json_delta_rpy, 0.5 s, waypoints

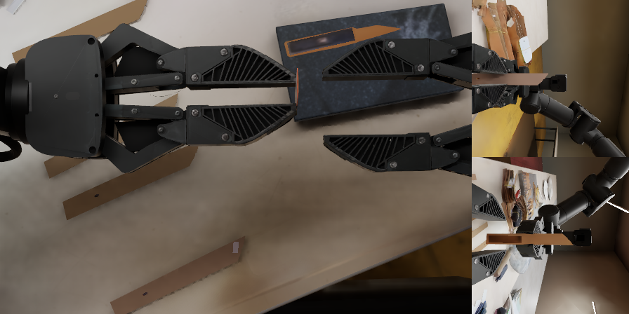R 355 -11 154, 0 100 0, 100 0 0, 40. L 355 28 186, 0 -100 0, -100 0 0, 15. Camera 302 21 708, 3 7 -100, -1 -100 -7

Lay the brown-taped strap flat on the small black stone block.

{"right": {"position": {"x": -0.7, "y": 11.4, "z": 1.0}, "rotation": {"roll": 0.0, "pitch": 0.0, "yaw": 0.1}, "grip": 0.29}, "left": {"position": {"x": 1.3, "y": -5.7, "z": 2.3}, "rotation": {"roll": -0.2, "pitch": -0.2, "yaw": -0.1}, "grip": 0.10}}
